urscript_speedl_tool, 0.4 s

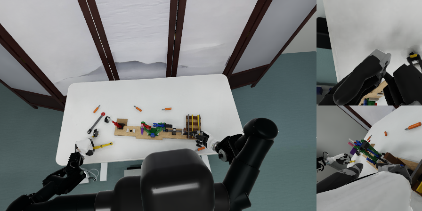R 180 1012 359, -90 11 42, 35 77 53, 22, tips -18 141 185, -14 180 189, -25 143 149, -46 148 144, -68 151 138. L -384 1100 297, 46 88 14, -29 0 96, 14, tips 45 122 189, 45 179 195, 49 130 149, 69 135 140, 89 138 130. Camera 1143, 0 88 47, 100 0 0

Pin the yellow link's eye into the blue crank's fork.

speedl(in_tool([-0.020, 0.023, -0.034, 0.11, -0.47, -0.51]), a=5) # right
rq_move(175) # right
set_thumb([0.000, 0.000, 0.000]) # right
set_index([0.000, 0.000, 0.000]) # right
set_middle([0.000, 0.000, 0.000]) # right
set_ring([0.000, 0.000, 0.000]) # right
set_little([0.000, 0.000, 0.000]) # right
speedl(in_tool([0.000, 0.000, 0.000, 0.00, 0.00, 0.00]), a=5) # left
rq_move(255) # left
set_thumb([0.000, 0.000, 0.000]) # left
set_index([0.000, 0.000, 0.000]) # left
set_middle([0.000, 0.000, 0.000]) # left
set_ring([0.000, 0.000, 0.000]) # left
set_little([0.000, 0.000, 0.000]) # left
